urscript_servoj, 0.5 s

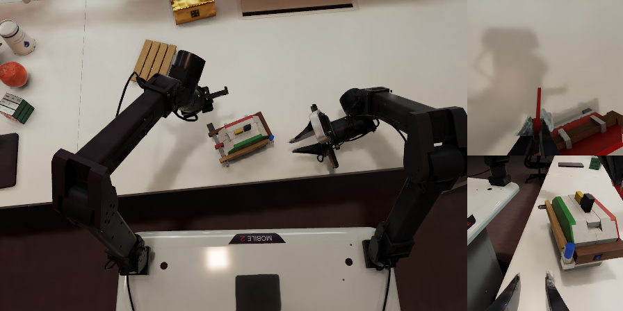R joints 7 112 63 -57 -71 -110, 269 -109 85, -21 92 -32, 97 23 1, 21. L joints -24 98 77 -42 1 -35, 379 127 109, 35 -21 -91, 13 -95 27, 7. Camera -36 55 902, 33 0 -95, -3 -100 -1
servoj([0.1184, 1.9544, 1.1006, -1.0032, -1.2314, -1.9146]) # right
rq_move(195) # right
servoj([-0.4227, 1.7173, 1.3435, -0.7335, 0.0240, -0.6035]) # left
rq_move(234) # left

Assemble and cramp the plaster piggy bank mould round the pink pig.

rq_move(192) # right
servoj([-0.5118, 1.7861, 1.6272, -1.1695, 0.0860, -0.7777]) # left
rq_move(255) # left
